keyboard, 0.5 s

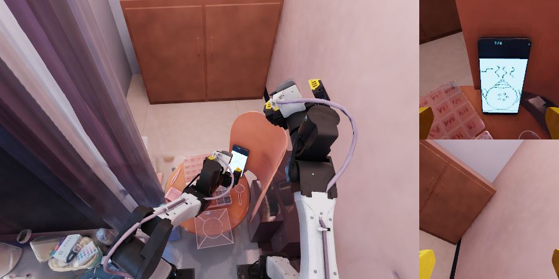R 214 361 466, 3 -9 100, 79 -61 -8, 93. L 54 730 484, 43 39 81, 88 0 -47, 93. Camera 894, -1 76 65, 100 2 0

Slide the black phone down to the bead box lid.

L> a13 r8 s11 i2 l1
